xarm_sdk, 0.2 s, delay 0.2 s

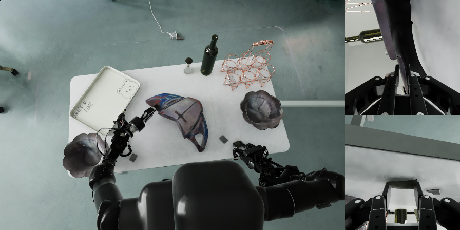R 252 -306 15, 68 18 -71, -26 97 0, 38. L 477 118 75, 67 -72 -19, -3 23 -97, 15. Camera 74 49 1166, 31 -1 -95, -8 -100 -1
right.set_servo_cartesian([252.0, -305.9, 14.7, -179.7, 44.6, -165.0])
right.set_gripper_position(367)
left.set_servo_cartesian([476.9, 118.3, 75.5, -101.0, 7.5, -138.4])
left.set_gripper_position(142)

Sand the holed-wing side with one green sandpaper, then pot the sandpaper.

right.set_servo_cartesian([254.5, -302.6, 16.0, -180.2, 45.2, -165.4])
right.set_gripper_position(513)
left.set_servo_cartesian([472.8, 119.3, 65.8, -102.8, 7.9, -139.1])
left.set_gripper_position(0)
